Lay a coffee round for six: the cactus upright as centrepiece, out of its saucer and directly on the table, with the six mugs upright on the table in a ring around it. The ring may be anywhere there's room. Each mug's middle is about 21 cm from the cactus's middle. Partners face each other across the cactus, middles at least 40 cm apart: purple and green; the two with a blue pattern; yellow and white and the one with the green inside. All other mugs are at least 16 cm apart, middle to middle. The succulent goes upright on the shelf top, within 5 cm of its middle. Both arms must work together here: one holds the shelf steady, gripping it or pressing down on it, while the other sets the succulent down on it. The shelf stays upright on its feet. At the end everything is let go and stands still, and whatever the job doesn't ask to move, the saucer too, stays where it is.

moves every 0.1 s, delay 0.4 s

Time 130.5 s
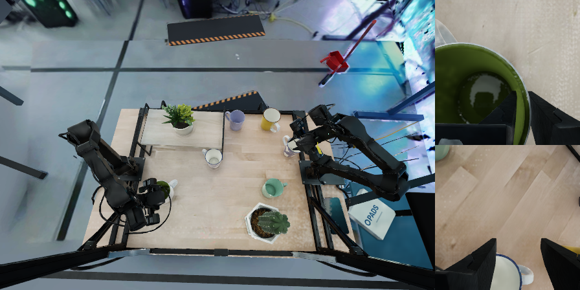C566 R586689333454589507447466577036 L440715276544589512521503402009

L501478500
L501486499
L500495500
hold
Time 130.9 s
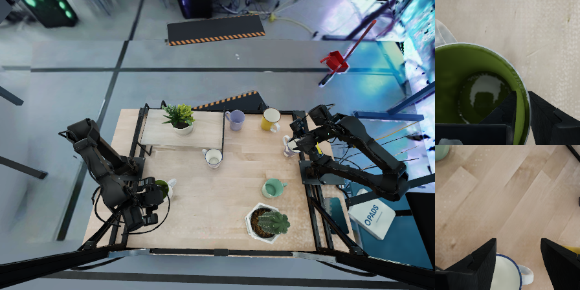C566 R586689333454589507447466577036 L440708276544589512520503402009

hold
hold
hold
L507493501500502500492
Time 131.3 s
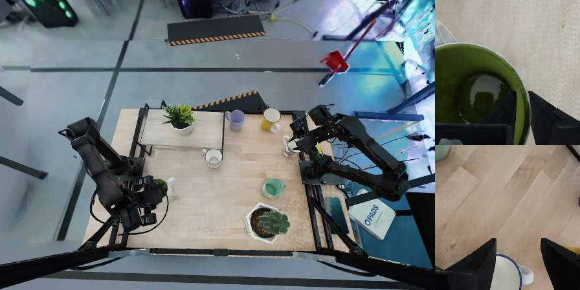C566 R586689333454589507447466577036 L440705275544589512520503402009

L513487501500504500492
L525487502500510500492
L532491503500515500492
L524496502500512500492
L524498502500512499492
L530500503499514500492
L526500502500512500492
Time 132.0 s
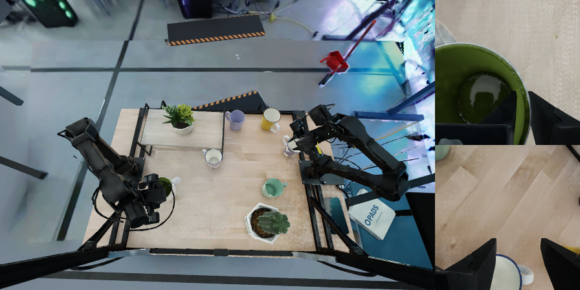C566 R586690333454589507447466577036 L449701277545589506509503400009

L526500502500513500492
L531501502499515500492
L526501503500512499492
L526501502500512499492
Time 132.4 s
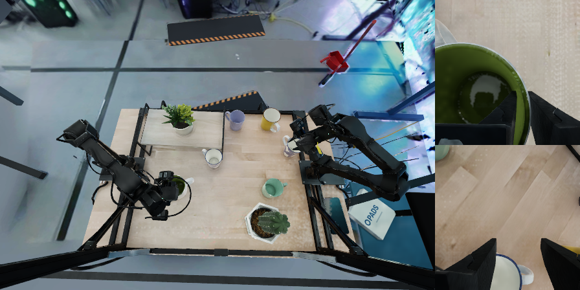C566 R586690333454589507447466577036 L459701278545589498491503400009

L531502502499515500492
L526501503500513500492
L526501502500513499492
L531502502500515500492
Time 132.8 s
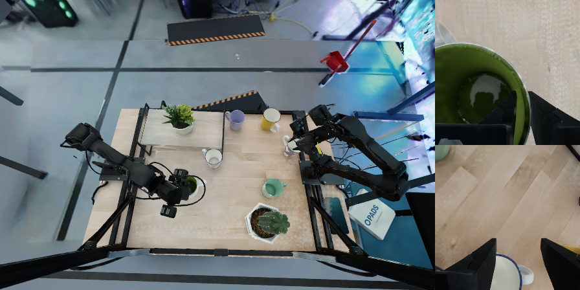C566 R586690333454589507447466577036 L469702279543590491476501403009

L526500502499512499492
L526500501499513499492
L531503502500515500492
L526501502500513500492
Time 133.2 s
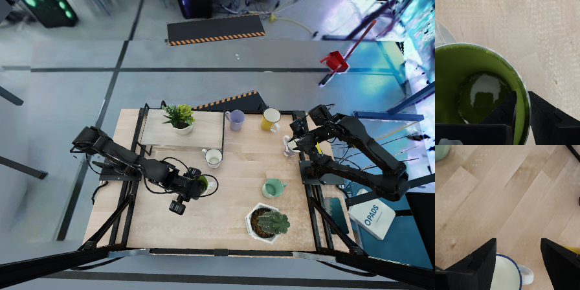C566 R586690333454589507447466577036 L481704280539590481456500410009

L526501502500513499492
L531503503499514500492
L525502502499512499492
L525503502499512499492
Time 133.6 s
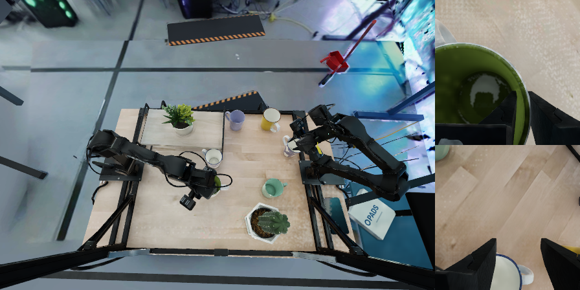C566 R586690333454589507447466577036 L491705281535590474440500420009

L528506502500514500492
L525504502500513499492
L520505501500510499492
L517507500499508500492
